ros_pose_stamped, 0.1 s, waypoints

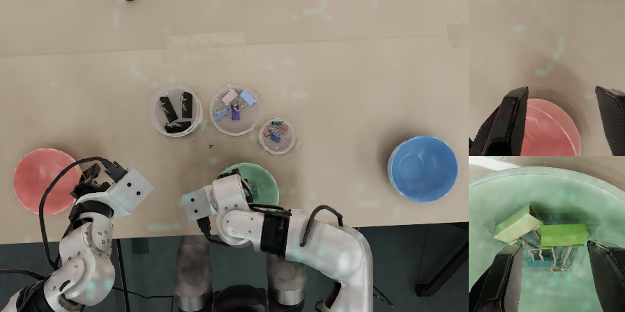R 249 -3 41, -13 -6 -99, 96 24 -14, 40. L 295 227 111, 47 15 -87, -74 -48 -48, 44. Camera 338 -4 722, -2 1 -100, -3 -100 -1
right_pose: {position: {x: 0.2490, y: -0.0031, z: 0.0412}, orientation: {x: -0.611, y: -0.788, z: 0.064, w: 0.034}}
right_gripper: {position: 0.0405}
left_pose: {position: {x: 0.2947, y: 0.2274, z: 0.1113}, orientation: {x: -0.843, y: 0.474, z: -0.174, w: 0.184}}
left_gripper: {position: 0.0441}

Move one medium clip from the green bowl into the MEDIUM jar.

right_pose: {position: {x: 0.2510, y: -0.0023, z: 0.0277}, orientation: {x: -0.613, y: -0.787, z: 0.060, w: 0.032}}
right_gripper: {position: 0.0403}
left_pose: {position: {x: 0.2943, y: 0.2282, z: 0.1108}, orientation: {x: -0.843, y: 0.475, z: -0.176, w: 0.182}}
left_gripper: {position: 0.0449}
